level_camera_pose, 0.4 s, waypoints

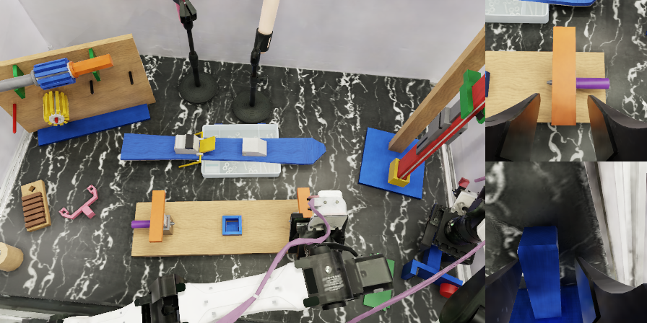R 467 877 171, 7 99 12, 90 -1 -43, 54. L 148 747 196, -2 51 86, 100 -1 3, 49. Camera 893, 1 91 41, 100 -1 0
R617719293507599512590499457054 L537687299498551586600499503049

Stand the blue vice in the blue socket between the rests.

R617719293506599512590500457000 L537687299498551586600499503050
